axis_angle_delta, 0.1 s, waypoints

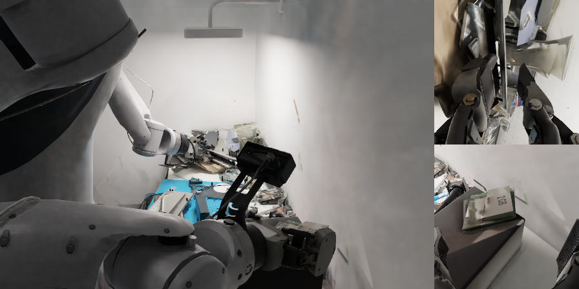R 254 -343 193, 94 25 -25, 26 -97 -1, 121. L 513 313 61, 92 10 -38, 38 8 92, 20. Camera -85 -668 483, 51 80 -33, 84 -54 0

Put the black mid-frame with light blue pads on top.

left position: 1.0 0.1 -0.4; rotation: -0.50 0.63 0.60 0.2; gripper: 2.0
